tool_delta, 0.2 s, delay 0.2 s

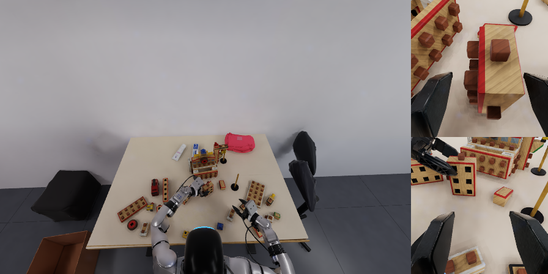R 178 874 349, -63 26 73, 76 0 66, 50. L 3 925 469, 71 50 49, 57 -1 -82, 66. Camera 1004, 0 72 70, 100 -1 0

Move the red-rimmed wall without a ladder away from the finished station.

R500500500500500500502 L504500499500500500445
